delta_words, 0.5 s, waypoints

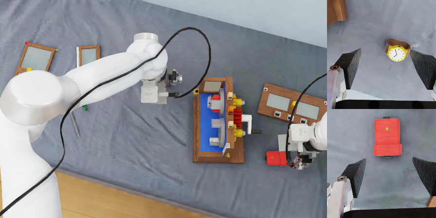R 360 1355 320, -15 99 1, 2 -1 100, 63. L 8 1333 528, 18 97 18, -98 18 4, 64. Camera 1417, 0 95 32, 100 0 0

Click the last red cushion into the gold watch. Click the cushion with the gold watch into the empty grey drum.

R open 1 L left 15 down 24 away 23 tipaway 6 cw 9 tipleft 9 open 1
